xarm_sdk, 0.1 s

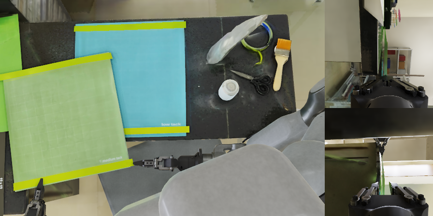R 180 75 15, 37 93 -2, 2 2 100, 26. L 237 353 13, 87 -49 -1, 2 1 100, 1. Camera 120 19 1215, 15 -6 -99, -37 -93 0
right.set_servo_cartesian([180.4, 74.7, 15.4, 91.4, -0.8, 158.3])
right.set_gripper_position(251)
left.set_servo_cartesian([236.5, 353.4, 12.6, 90.5, 1.0, 60.9])
left.set_gripper_position(12)

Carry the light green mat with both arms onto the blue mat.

right.set_servo_cartesian([189.7, 99.1, 17.2, 90.9, -1.0, 158.2])
right.set_gripper_position(194)
left.set_servo_cartesian([236.4, 353.4, 12.7, 90.5, 1.0, 60.8])
left.set_gripper_position(0)
